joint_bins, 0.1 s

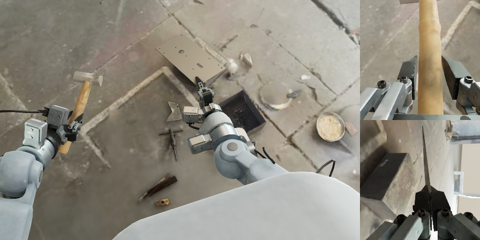R joints -72 72 0 83 -65 -27 7, 499 -164 149, 93 -2 -36, 36 -1 93, 2. L joints 65 -49 -10 -96 -25 33 16, 489 197 185, 58 -38 -72, -56 -83 -1, 29. Camera 94 21 1195, 28 -9 -96, -31 -95 0

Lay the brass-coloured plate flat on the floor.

128 128 128 128 128 128 128 0 127 130 131 128 124 127 126 0
